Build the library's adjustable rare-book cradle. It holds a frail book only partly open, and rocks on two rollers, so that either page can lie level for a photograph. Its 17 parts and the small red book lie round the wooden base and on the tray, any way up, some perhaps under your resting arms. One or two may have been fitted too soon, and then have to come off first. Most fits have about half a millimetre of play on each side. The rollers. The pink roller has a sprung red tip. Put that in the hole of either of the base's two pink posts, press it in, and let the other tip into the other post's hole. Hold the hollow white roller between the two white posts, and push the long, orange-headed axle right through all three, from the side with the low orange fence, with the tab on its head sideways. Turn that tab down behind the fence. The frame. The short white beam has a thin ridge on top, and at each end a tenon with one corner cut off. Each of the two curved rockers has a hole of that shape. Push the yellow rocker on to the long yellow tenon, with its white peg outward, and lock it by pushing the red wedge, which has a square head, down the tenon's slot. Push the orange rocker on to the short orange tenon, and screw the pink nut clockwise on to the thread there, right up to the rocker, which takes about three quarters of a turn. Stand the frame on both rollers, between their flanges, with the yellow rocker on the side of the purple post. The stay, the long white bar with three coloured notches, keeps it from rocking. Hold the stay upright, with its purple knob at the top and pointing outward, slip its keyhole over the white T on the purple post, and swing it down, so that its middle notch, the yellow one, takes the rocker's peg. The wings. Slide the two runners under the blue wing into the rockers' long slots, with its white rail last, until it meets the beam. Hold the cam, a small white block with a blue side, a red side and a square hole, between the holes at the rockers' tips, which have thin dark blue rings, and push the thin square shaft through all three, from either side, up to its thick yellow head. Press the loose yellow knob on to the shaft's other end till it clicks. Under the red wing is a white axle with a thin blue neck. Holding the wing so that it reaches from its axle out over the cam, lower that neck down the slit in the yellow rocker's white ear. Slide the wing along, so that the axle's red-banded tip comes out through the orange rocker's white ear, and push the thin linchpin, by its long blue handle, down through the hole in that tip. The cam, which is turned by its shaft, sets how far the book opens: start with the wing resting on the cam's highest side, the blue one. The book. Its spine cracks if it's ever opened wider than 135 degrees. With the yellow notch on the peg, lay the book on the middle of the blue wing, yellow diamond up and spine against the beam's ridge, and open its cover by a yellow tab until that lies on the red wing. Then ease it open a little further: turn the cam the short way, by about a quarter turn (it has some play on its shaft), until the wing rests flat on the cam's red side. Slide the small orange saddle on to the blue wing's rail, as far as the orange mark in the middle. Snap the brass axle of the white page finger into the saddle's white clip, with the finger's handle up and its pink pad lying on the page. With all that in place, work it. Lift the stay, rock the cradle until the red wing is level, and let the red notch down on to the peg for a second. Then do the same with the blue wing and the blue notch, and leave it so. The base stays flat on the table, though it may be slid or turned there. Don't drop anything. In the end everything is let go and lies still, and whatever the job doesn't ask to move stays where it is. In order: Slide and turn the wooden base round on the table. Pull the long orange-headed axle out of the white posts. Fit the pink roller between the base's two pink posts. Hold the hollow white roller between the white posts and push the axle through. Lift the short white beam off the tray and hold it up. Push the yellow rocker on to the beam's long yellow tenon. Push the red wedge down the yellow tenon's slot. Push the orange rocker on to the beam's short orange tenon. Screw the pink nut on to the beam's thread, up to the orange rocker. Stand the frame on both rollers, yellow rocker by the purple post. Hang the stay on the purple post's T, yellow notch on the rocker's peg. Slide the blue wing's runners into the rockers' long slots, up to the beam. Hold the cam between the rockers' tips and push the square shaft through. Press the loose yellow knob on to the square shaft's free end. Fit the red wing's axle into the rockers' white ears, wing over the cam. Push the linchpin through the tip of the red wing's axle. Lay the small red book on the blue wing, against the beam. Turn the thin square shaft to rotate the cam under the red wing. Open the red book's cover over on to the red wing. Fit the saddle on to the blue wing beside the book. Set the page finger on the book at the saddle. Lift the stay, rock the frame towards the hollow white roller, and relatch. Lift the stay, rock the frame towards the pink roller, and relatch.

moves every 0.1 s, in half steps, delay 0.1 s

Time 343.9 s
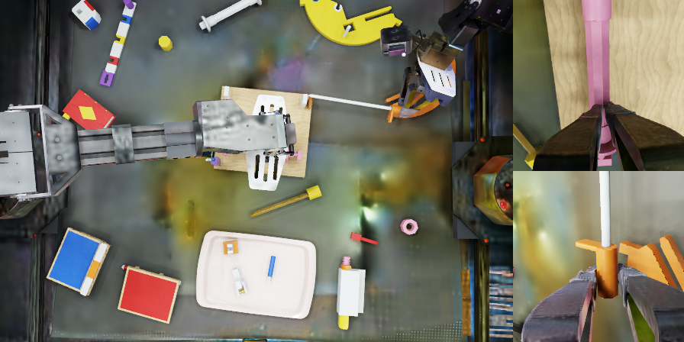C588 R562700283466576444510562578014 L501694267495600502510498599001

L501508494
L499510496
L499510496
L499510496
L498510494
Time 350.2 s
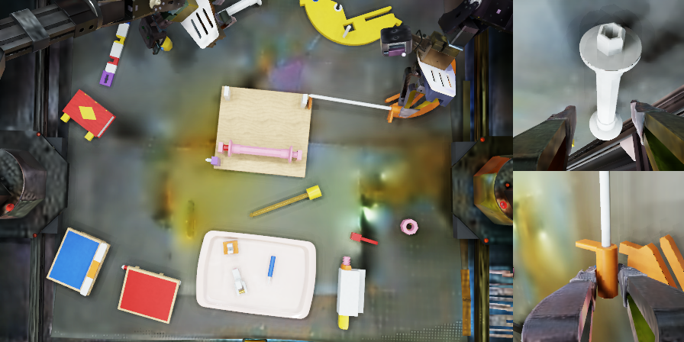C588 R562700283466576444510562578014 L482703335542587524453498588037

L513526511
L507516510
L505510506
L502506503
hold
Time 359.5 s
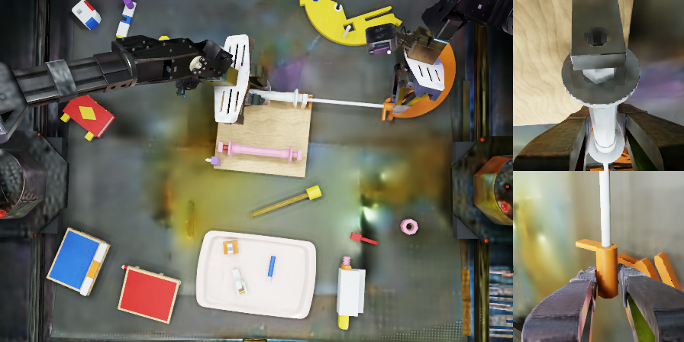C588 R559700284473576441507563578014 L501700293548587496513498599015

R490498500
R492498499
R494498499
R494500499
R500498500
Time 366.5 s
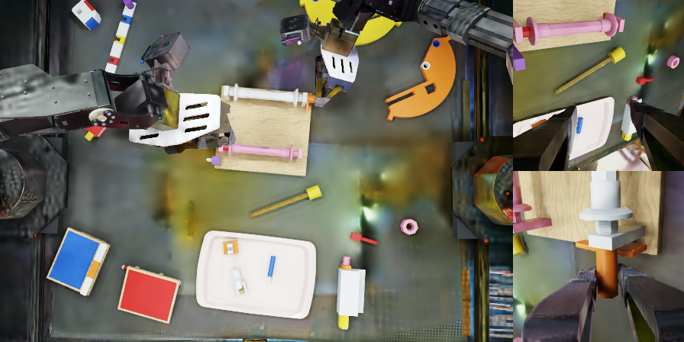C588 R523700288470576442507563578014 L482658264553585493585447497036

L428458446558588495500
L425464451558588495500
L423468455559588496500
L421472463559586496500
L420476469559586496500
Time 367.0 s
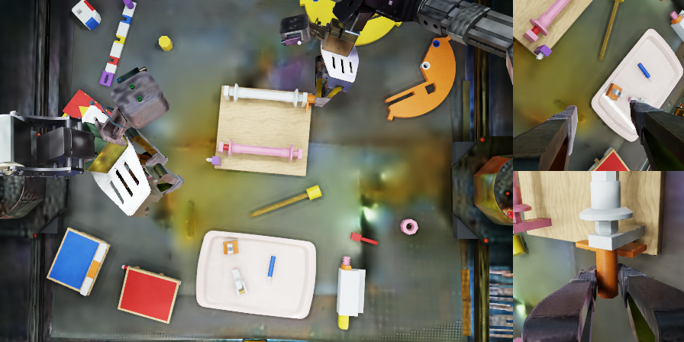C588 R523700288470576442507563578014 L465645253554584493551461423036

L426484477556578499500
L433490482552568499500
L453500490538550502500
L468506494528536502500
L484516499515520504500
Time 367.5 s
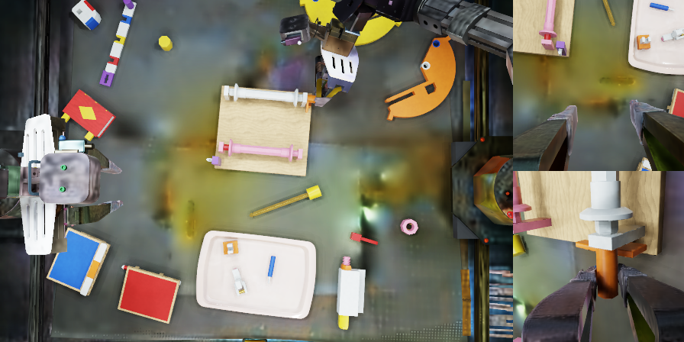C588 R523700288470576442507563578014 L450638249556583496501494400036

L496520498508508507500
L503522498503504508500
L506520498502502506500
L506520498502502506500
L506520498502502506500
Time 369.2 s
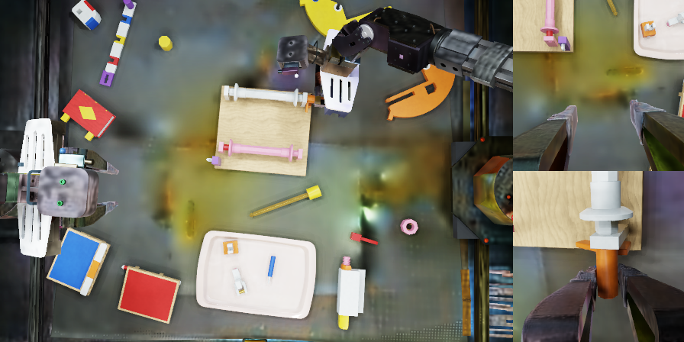C588 R523701289474595480509522597014 L449640248554584496495499400036

R499500508578498495490
R498498511579496497490
R495498511579494497490
R494496512581494495490
R493494510584494496490
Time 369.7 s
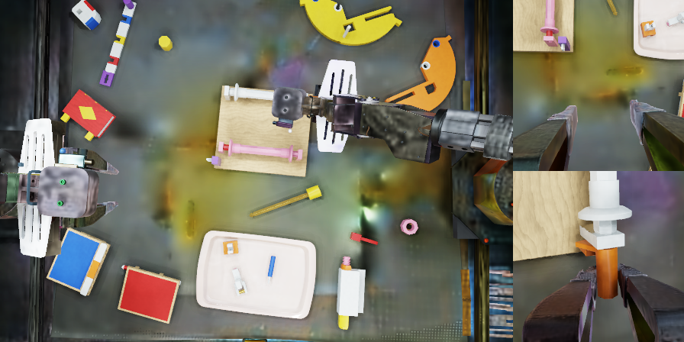C588 R523701291480593531510470595014 L449640248554584496495499400036

R491496511584492496490
R491498509554492495490
R492498506525494497490
R494502505507496500490
R494504505
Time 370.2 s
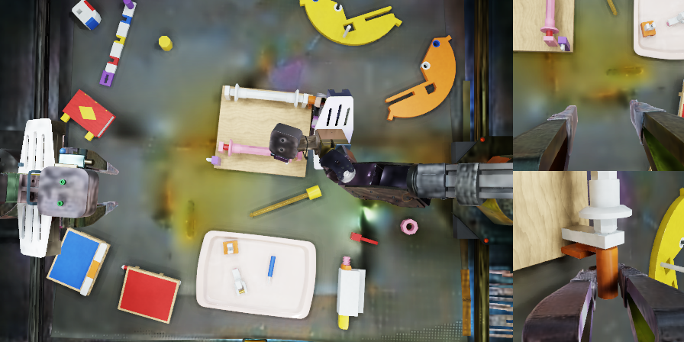C588 R524700293483570569507431572014 L449640248554584496495499400036

R495504504
R495502504
R494502502
R497502502
hold
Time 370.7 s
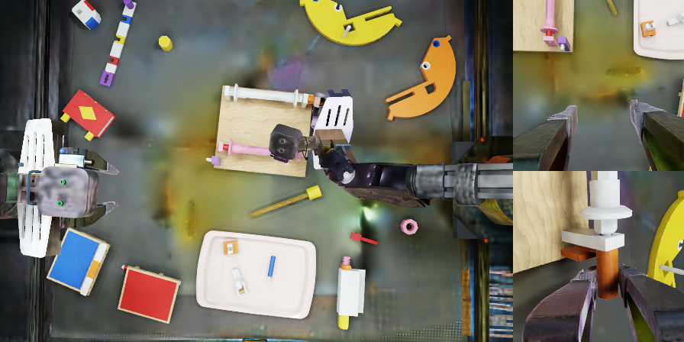C588 R523700293482569570506430571014 L449640248554584496495499400036

hold
hold
hold
R498500501500500500521
R498500501500500500521
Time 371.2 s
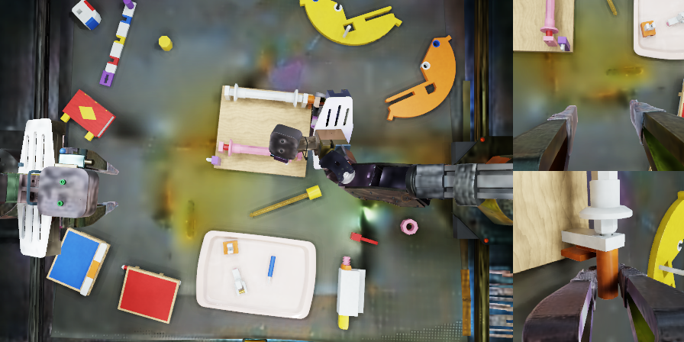C588 R523700293481569570506430571015 L449640248554584496495499400036

R498500501500500500516
hold
hold
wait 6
R505478479500502503500
R509458459498504504500
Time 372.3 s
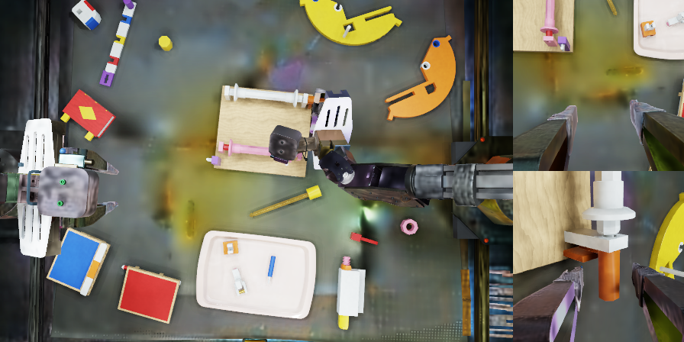C588 R523701293482569570505430571033 L449640248554584496495499400036

R523454406482526526500
R539462370464550546500
R553482352452566553500
R561496354448572551500
R557502354447576543500
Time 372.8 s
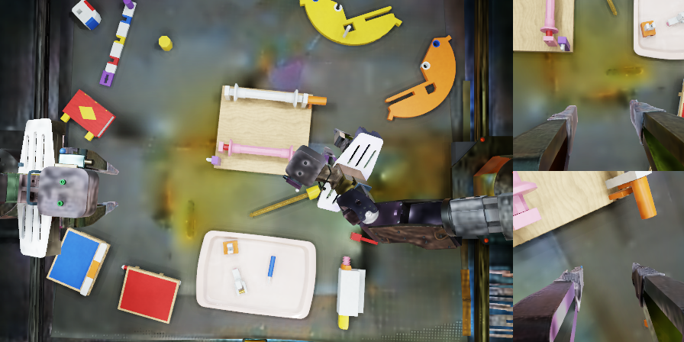C588 R530694269483579559546453576033 L449640248554584496495499400036

R550502352446578537500
R539498343446580527500
R523492335444582521500
R505482328445580513500
R496476325446576507500
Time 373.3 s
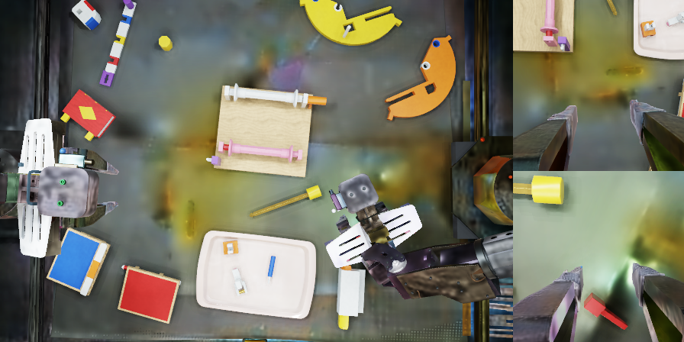C588 R538694235492595530592496538033 L449640248554584496495499400036

R498482338453564500500
R501488353459556495500
R502510404474532494500
R502530449486514498500
R499528481494506499500
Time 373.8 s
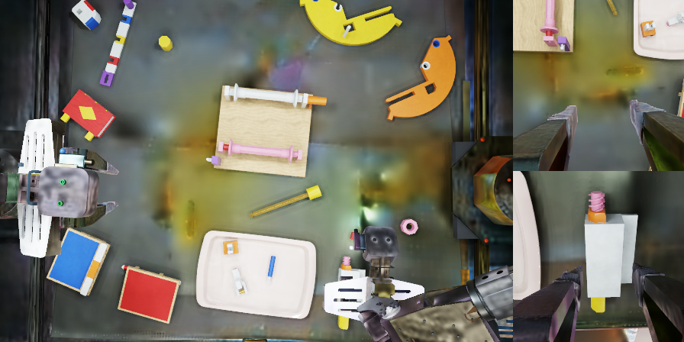C588 R538692205499600503600501496033 L449640248554584496495499400036

R501516492
R506510498
R507508500
R506506498
R507508500
R504506499
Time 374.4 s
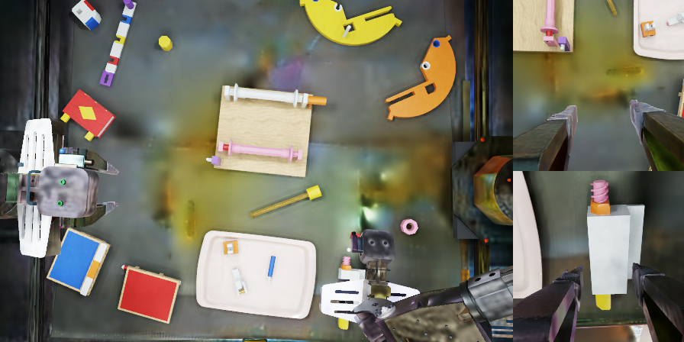C588 R538694204499600501600501494033 L449640248554584496495499400036

R504502499
hold
hold
R500502500500498500523
R500500500500498500523
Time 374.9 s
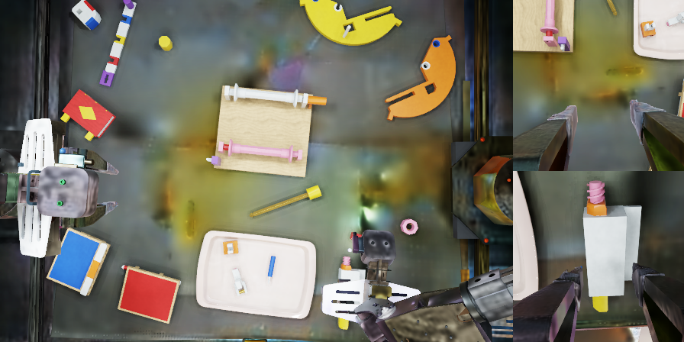C588 R538695204499600501600501494039 L449640248554584496495499400036

R500500500500500500512
hold
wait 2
R501526504
R501550509502500499500
R500558510
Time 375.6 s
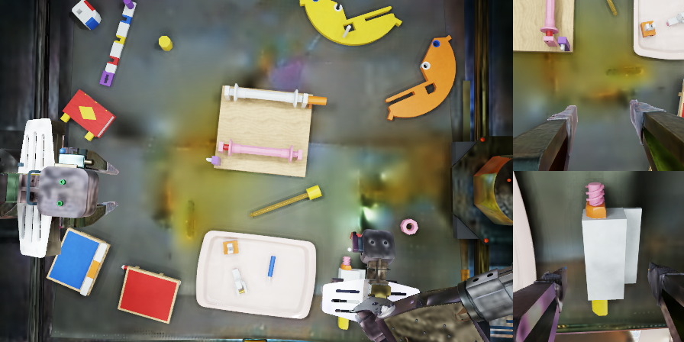C588 R539696204499600501600501494056 L449640248554584496495499400036

R497554510
R496540508
R498530507
R495520506
R496514508
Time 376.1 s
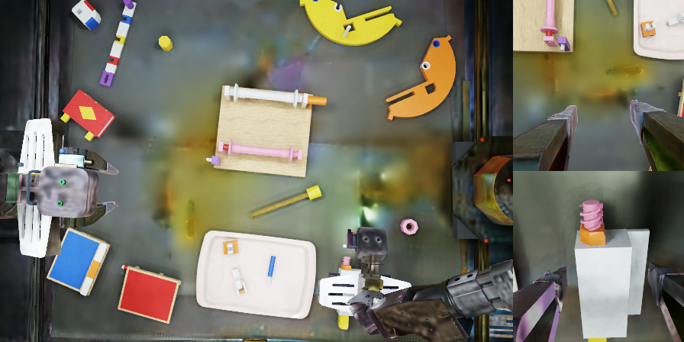C588 R539707204500600501600500495056 L449640248554584496495499400036

R496506508
R496502508
R495500506
R496500508
R495500506
R498500507
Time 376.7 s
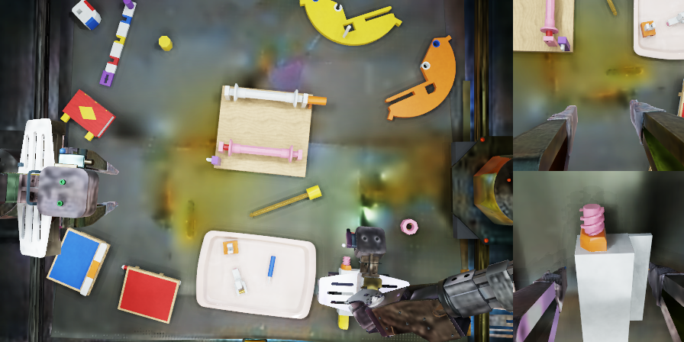C588 R539708204500600502600500494056 L449640248554584496495499400036

R498500504
hold
hold
hold
R500500500499498498460
R500500500499498498460
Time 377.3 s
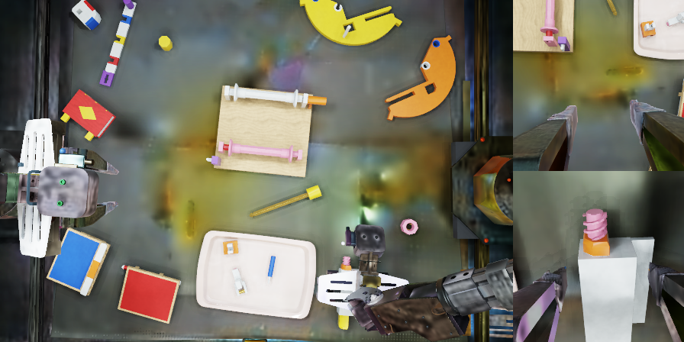C588 R539709205500600502600500494049 L449640248554584496495499400036

R500500500500500500460
R500500500500502500465
R500500497500500500465
R500500500500500500465
R500500500
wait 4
R497470500501498502490 L517488493507516502514
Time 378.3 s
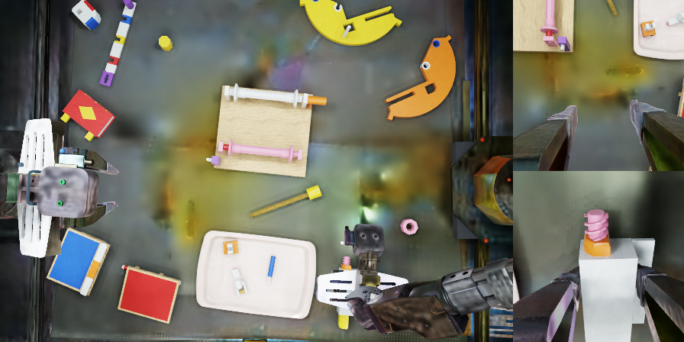C588 R539709205500600502600500495035 L449640248554584496495499400036

R496440501500496503490 L533474484511532505514
R471418518510464520490 L561456468518556504507
R444408536518430534490 L581442455522574503500
R432414542528412542490 L591442448523584501500
R430418539532410544490 L590446444520586500500
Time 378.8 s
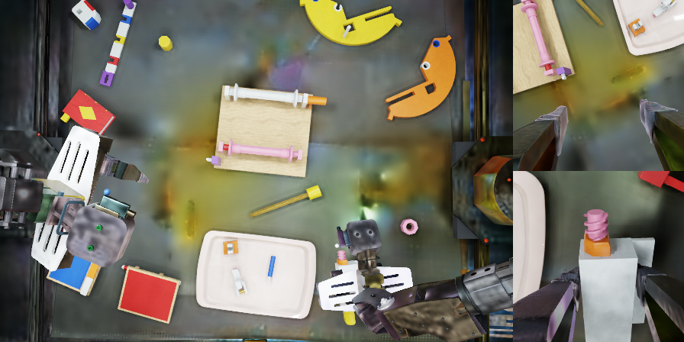C588 R534698211489599509597509521035 L460634243547587488457511410049

R433422534537408540490 L590454444518588497500
R438424530543408538490 L587458443517588493500
R442422525546410536490 L585466443515588489500
R444418519550412535490 L582472443512588486500
R450414509555414534490 L572490442509578486500
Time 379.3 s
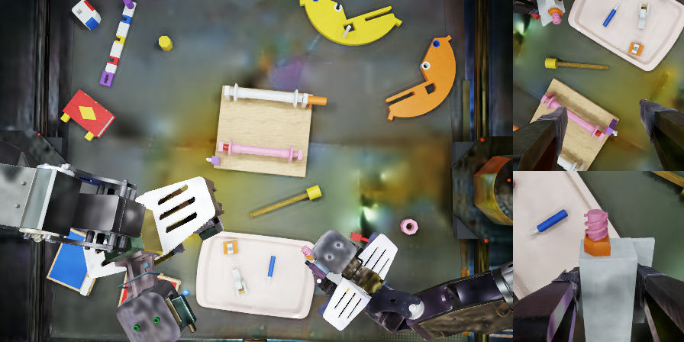C588 R520682219453586519556513582035 L481628232535590472410524463049

R452410503556416533490 L563504444507568485500
R456408495561418532490 L540512456502542489500
R459406491564420533490 L521516467498518494500
R461406481568424532490 L506500481496504495500
R465406476569426534490 L498494487
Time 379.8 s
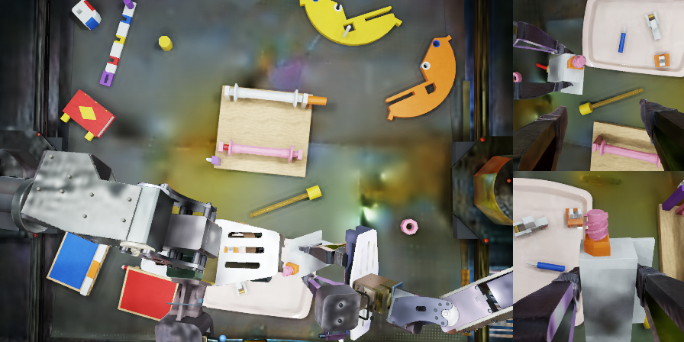C588 R510665221425564515497474596035 L493633224528589465405530499049

R464404467572430534490 L494490492
R462404461575432532490 L492488493
R446414453570442528490 L491488494
R431418446563450528490 L492488496
R435438458547466523490 L491486494
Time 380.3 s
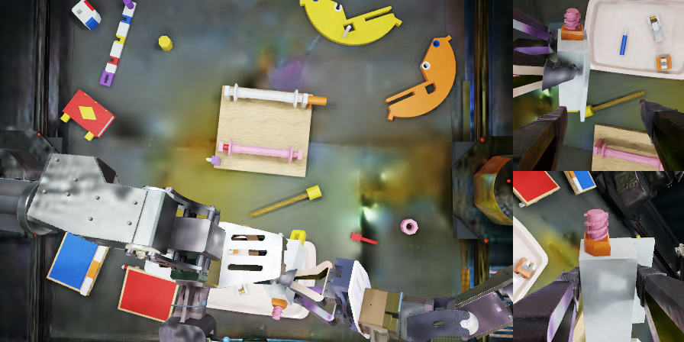C588 R500647214409541501467424555035 L493634224528589464405530499049

R447456472533476515490 L493486498
R467470485517488510490 L495492496
R481478491505494506490 L497494500
R491482494
R492482496
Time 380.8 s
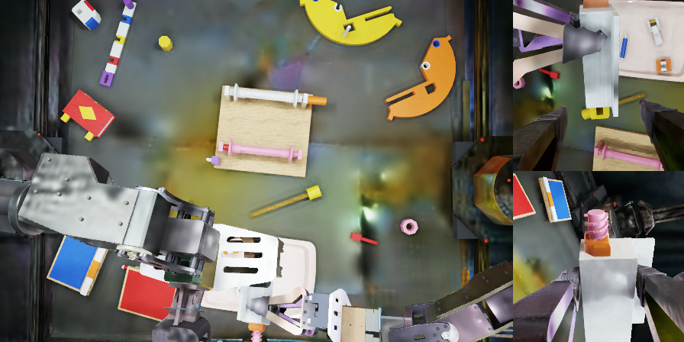C588 R493642209406534496467412534035 L493632223529589464405531499049

R495484496
R493484498
R496488498
R497492500
hold
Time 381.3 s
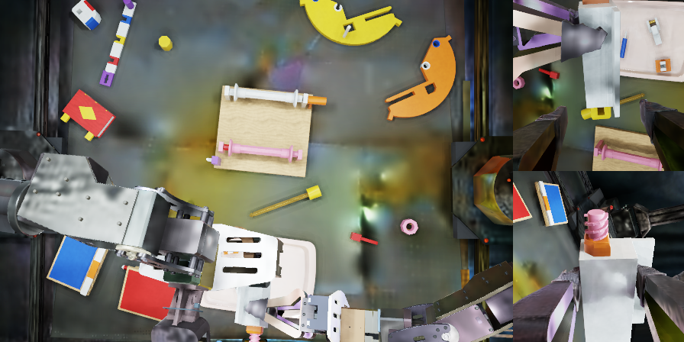C588 R492641209406533495468412534035 L492632223529589464405531499049

hold
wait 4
L509522489
L516544478499498498500
L517556475
L515556477
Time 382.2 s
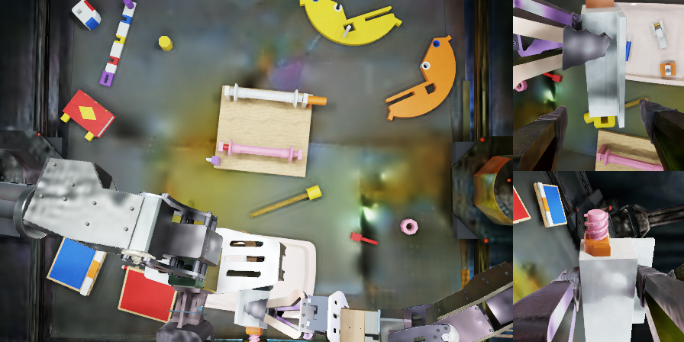C588 R492640209406532495468412535035 L494635221531588463405532499049

L512550486
L512542489
L508532494
L505526496
L500520497
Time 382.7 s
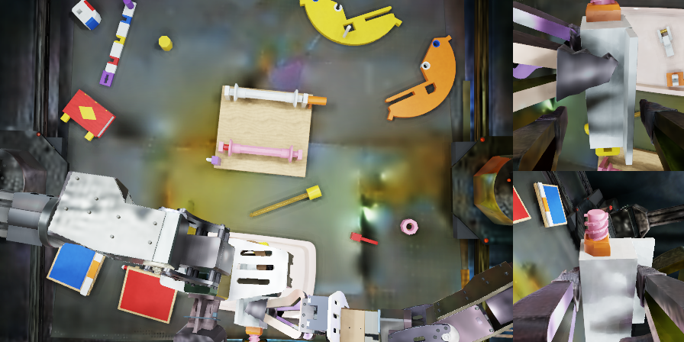C588 R492640209406532495468412535035 L496641218531588463406533498049

L499516498
L499516498
L500514500
L500514500
L500510500
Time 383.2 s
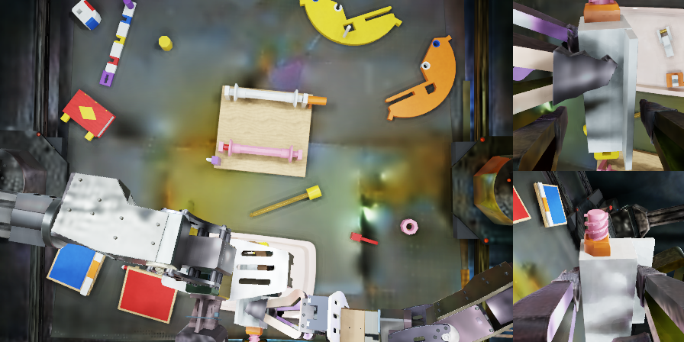C588 R492640209406532495468412535035 L496643218531588463405532498049

L500508500
hold
hold
hold
hold
L500502500501500502460
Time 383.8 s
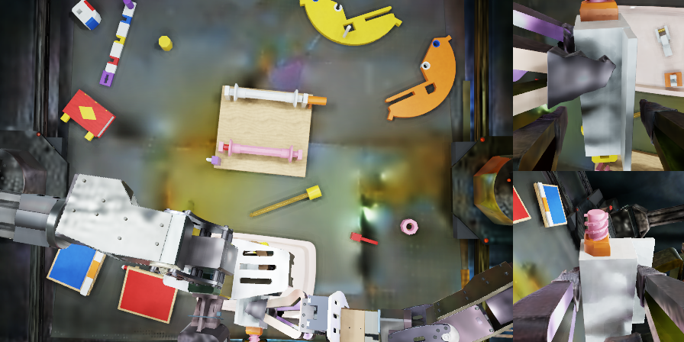C588 R492640209406532495468412535035 L496644218530588464405531499049

L500500500500500500460
L500498500500500500465
L499498498500500500473
L500498500500500500473
L500498500500500500473
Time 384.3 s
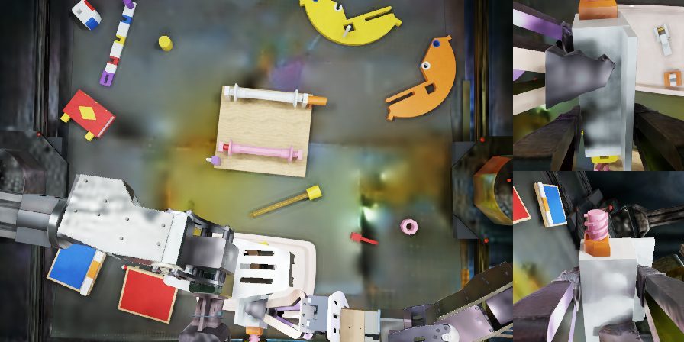C588 R492640209406532495468412535035 L496644218529588464405531499027

R500500500500500500514
R500500500500500500510 L499496498
R500500500500500500508
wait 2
L503496500
hold
L503496500
R527488500500500500518
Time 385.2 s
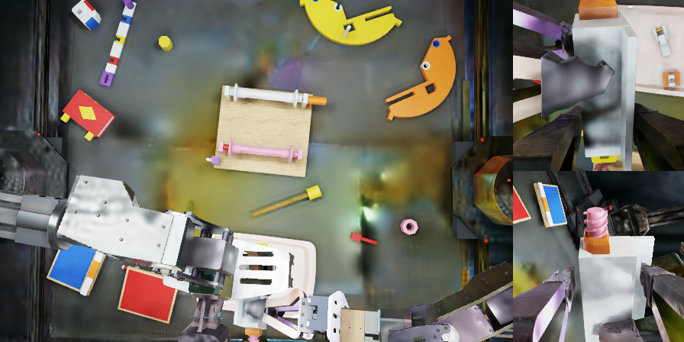C588 R492640209406532495468412535045 L496644218529589464405531499027

R554478500501500502518
R588440508501502504510
R607414514501502504500
R609402534494508499500
R605408552490512493500
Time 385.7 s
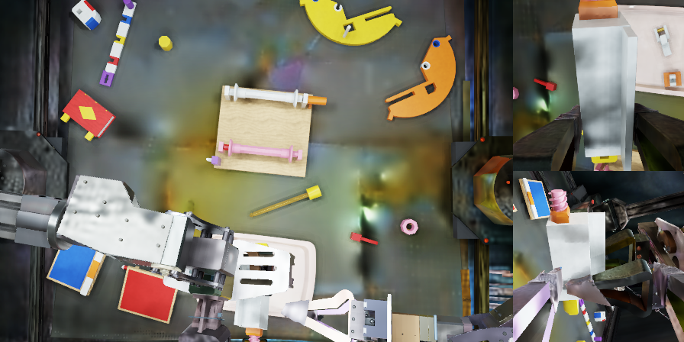C588 R506626212404529498472410535062 L496644218529589464405531499027

R572452591468536484500 L501502514509508489490
R540490619448556476500 L500500530519516479490
R515530633438570476500 L495500551536532464490
R504548634437578479500 L492500563549544452490
R502556625439580485500 L488500571558548450490
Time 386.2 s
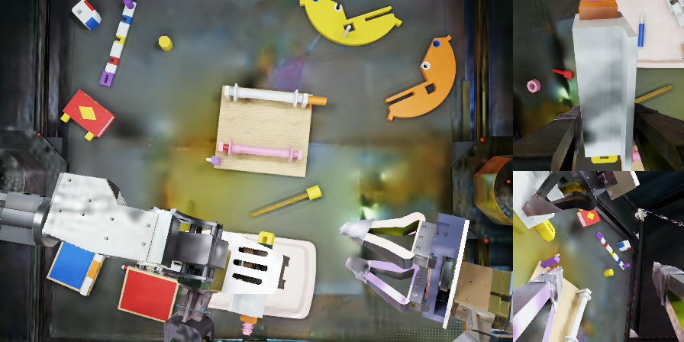C588 R518620236412543520482431570062 L497644223538588472412544519027

R500562619443582487500 L485500571560548454490
R507564614447582492500 L482500567564548458490
R513566612449584495500 L480502567565548460490
R522564608450586499500 L479502560561544465490
R526564603451586501500 L480502554556538471490
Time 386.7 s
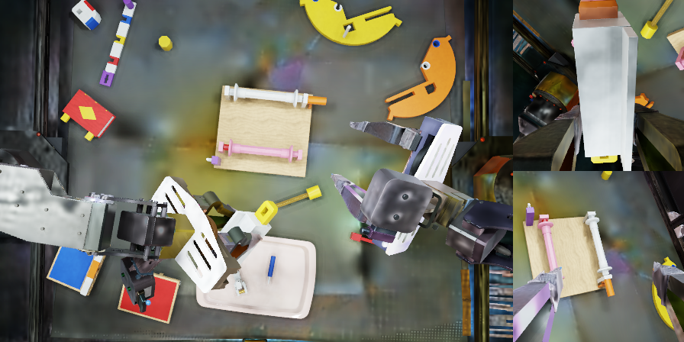C588 R521632264437563546535470589062 L494643236561579491449548572027

R534564597454586501500 L483506537543526481490
R540564592455588503500 L486506528532518486490
R547562585456588505500 L491510519518510494490
R549562578458588506500 L495510514509504499490
R552558571459590508500 L497512512
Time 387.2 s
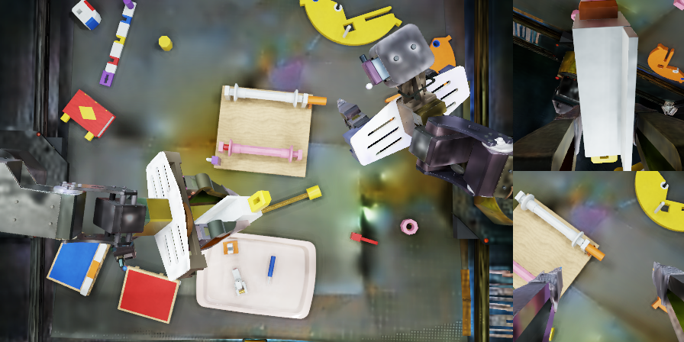C588 R530644285470580552587501549062 L492642241570571498470533590027

R554558567459590508500 L495512511
R554556557460588510500 L495512511
R555554554460590510500 L498512511
R553550548461590508500 L499508508
R551550547463590510500 L499504506
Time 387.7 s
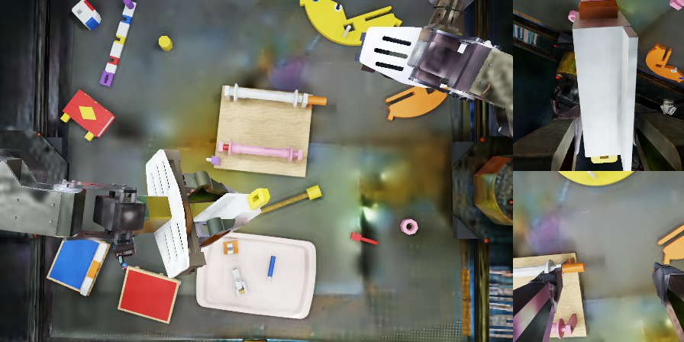C588 R543656300495593536596515475062 L491642242570571498470532590027

R545552544463590510500 L500504500
R540554545463592510500
R528566559464592512500
R515578568465590510500
R483600579476560508500
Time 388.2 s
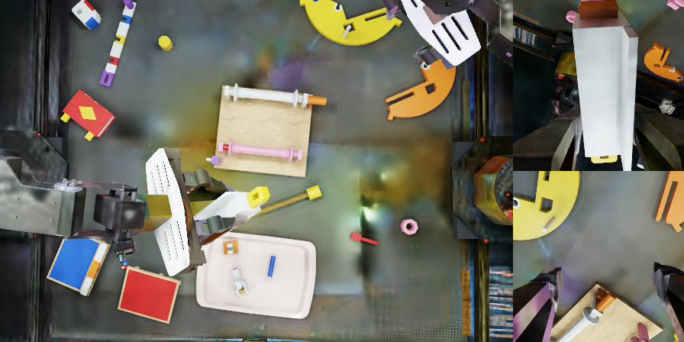C588 R552667312502600509551507414062 L491643242570572499470531590027

R457616581486532505500
R447620566494510502500
R452616550
R471592528
R486570508
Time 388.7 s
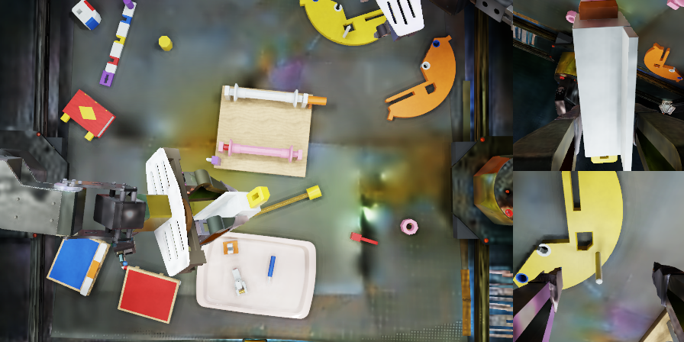C588 R545691327501600501531500405062 L491643242570572499470531590027

R494538499
R501522492
R505516489
R505514486
R505512486
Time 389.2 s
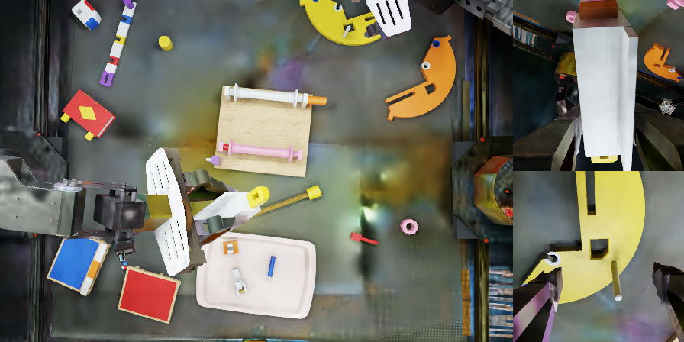C588 R543696329500600502530502405062 L491643242570572499470531590027

R505512486
R505510489
R502506493
R501504494
hold
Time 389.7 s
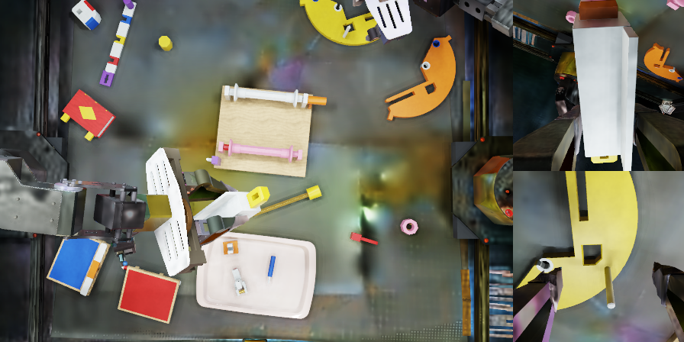C588 R544697328501600501530500405062 L491643242570572499470531590027

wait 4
R500524500
R500548500
R498550501
R500542500
R501528502
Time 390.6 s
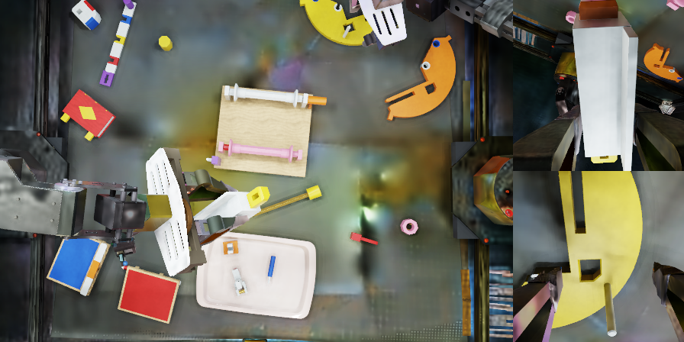C588 R544705328501600500531500405062 L491643242570572499469531590027

R501516502
R501510502
R501508502
R501508502
R500508500
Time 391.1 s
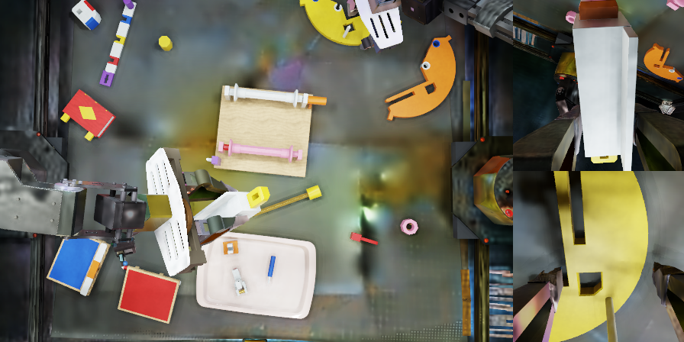C588 R544708328501600500531500405062 L491643242570572499469531590027

R500508500
R500510500
R500506503
hold
hold
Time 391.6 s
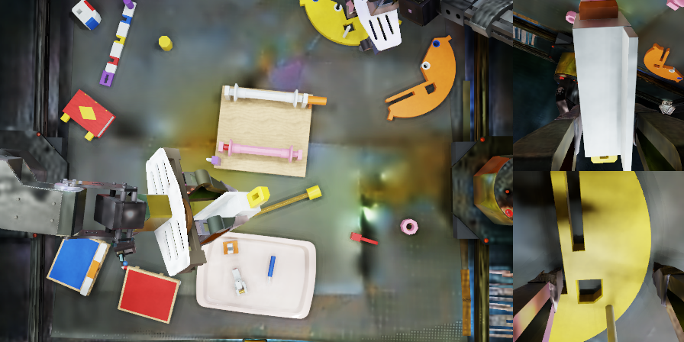C588 R544710328501600500531500405062 L491643242570572499469531590027

hold
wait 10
R500498500502500499460
R500498500502500499460
R499498498500500500460
R499498498500500500460
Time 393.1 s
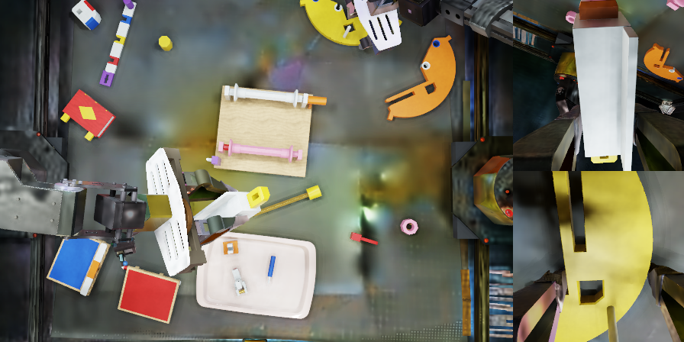C588 R544710328501600501531500405055 L491643242570572499469531590027

R500498500500500500460
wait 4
R498470501
R496442501
R474406472499482513490
R453382443499468526490
